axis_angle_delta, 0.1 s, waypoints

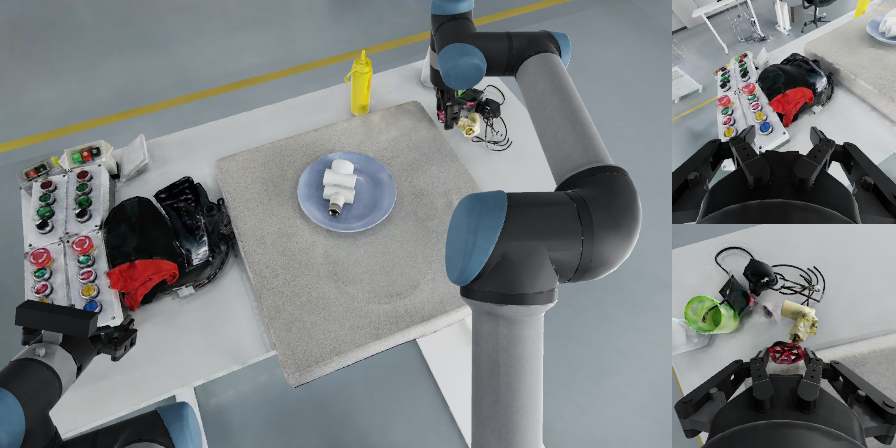R 822 -457 64, -6 -14 -99, -98 21 2, 54. L 571 323 127, 69 -21 -70, -46 -86 -20, 85. Camera 178 64 845, 49 -19 -85, -36 -93 0

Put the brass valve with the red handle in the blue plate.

right position: 0.1 0.0 0.4; rotation: -0.41 -0.67 0.62 0.3; gripper: 1.4
left position: 0.0 0.0 0.0; rotation: -0.84 0.07 0.54 0.4; gripper: 8.5
